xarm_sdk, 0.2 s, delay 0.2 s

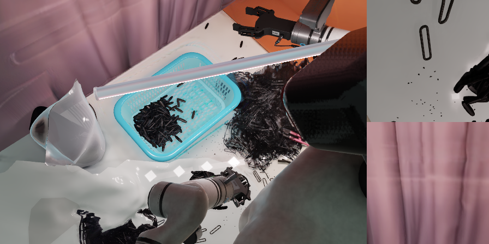R 424 -317 147, 93 26 -26, 27 -96 -2, 62. L 126 -40 14, -9 -57 -82, 99 -17 1, 13. Camera 68 206 789, 33 -28 -90, -66 -76 0
right.set_servo_cartesian([423.8, -316.6, 146.7, -176.5, -74.8, 12.1])
right.set_gripper_position(850)
left.set_servo_cartesian([125.9, -40.1, 14.1, 179.5, 35.4, 80.1])
left.set_gripper_position(183)

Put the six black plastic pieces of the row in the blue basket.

left.set_servo_cartesian([124.5, -42.6, 10.4, 180.0, 36.0, 80.4])
left.set_gripper_position(0)
